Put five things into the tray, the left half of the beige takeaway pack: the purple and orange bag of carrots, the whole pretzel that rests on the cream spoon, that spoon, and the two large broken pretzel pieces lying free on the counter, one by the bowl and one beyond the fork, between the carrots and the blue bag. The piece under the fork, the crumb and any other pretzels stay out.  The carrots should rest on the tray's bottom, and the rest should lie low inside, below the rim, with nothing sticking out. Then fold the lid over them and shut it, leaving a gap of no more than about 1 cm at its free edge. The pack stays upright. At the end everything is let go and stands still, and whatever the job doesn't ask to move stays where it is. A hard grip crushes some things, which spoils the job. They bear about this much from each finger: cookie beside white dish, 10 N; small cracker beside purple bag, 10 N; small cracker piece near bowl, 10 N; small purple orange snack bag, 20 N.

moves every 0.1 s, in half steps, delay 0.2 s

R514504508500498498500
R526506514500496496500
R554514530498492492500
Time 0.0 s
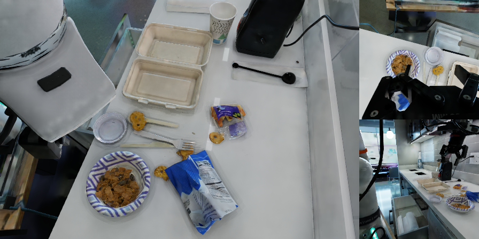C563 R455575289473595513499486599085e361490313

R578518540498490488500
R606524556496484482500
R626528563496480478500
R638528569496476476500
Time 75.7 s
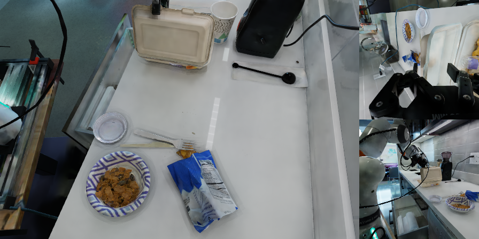C563 R487594371498559419514580558060e403521356

R494538570518494490500
R506544588512494492500
R514554594508496494500
R524562598506496494500
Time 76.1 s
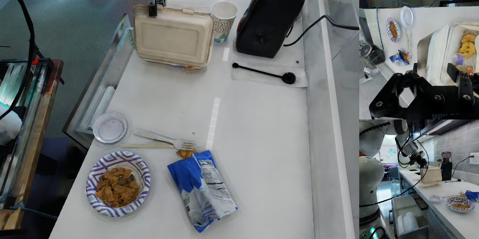C563 R485596377504567426515573567060e399514352

R532568590504496494500
R536570582504498494500
R536566566502496492500
R536564556502496492500
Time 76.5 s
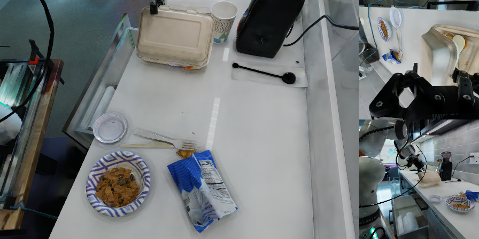C563 R485605388507568427515572568060e401520357

R534554548502498492500
R532546542502498494500
R534528548504498494500
R536514556506496492500
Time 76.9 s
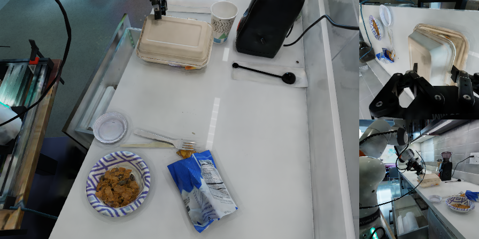C563 R486613394509567426515572568060e404527362

R536488564514496488500
R534466568520496486500
R532440560528496486500
R526422550536498488500
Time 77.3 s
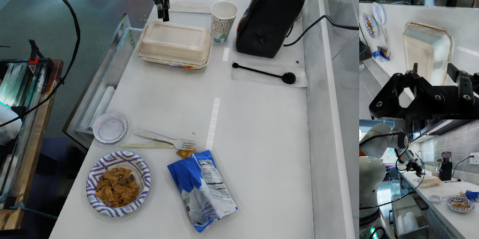C563 R489613401512570429516569571060e404529364

R516418534538500490500
R506422520538500492500
R500444506530500496500
R494466498522500498500
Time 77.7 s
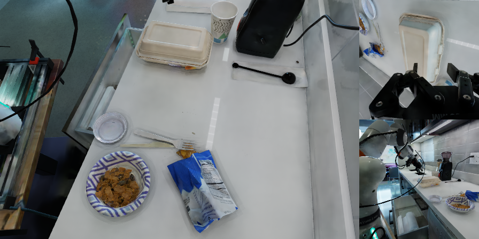C563 R493601407518578440519557580060e402525362

R492488498514500500500
R492502502510500500500
R494508506508500500500
R496508508508500500500
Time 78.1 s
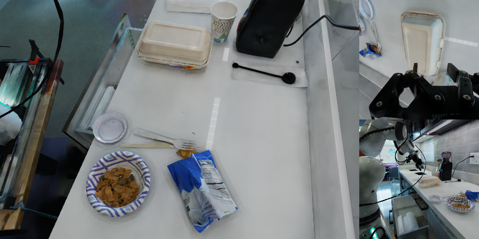C563 R493596406519582445520551583060e400519358

R498504508508500500500
R498502506508500500500
R498500504506500500500
hold
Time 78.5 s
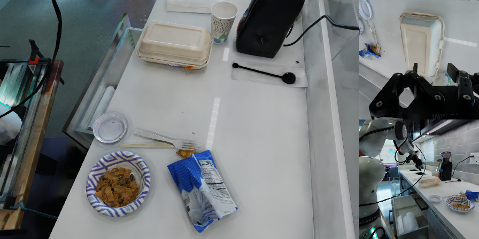C563 R493597407519582447520550584060e400518357

hold
hold
hold
hold
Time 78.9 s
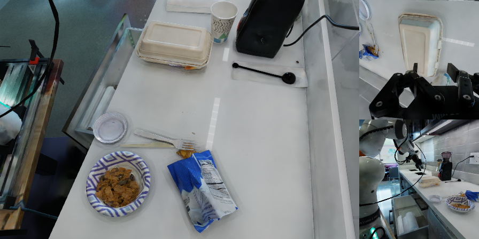C563 R492597407519583448520548585060e399517356

hold
hold
hold
hold
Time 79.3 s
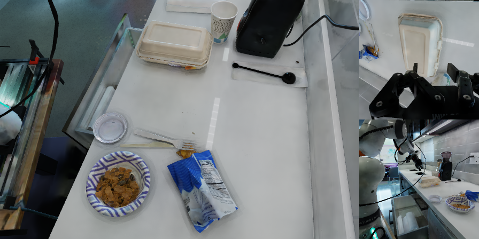C563 R492597407519583448520549585060e399517356

hold
hold
hold
hold
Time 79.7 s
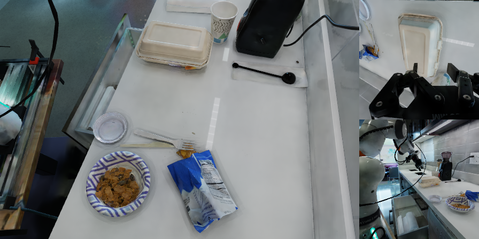C563 R492597407519583448520549585060e399517356

hold
hold
hold
hold
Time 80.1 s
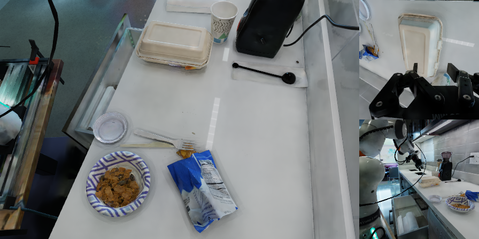C563 R492597407519583448520549585060e399517356

done
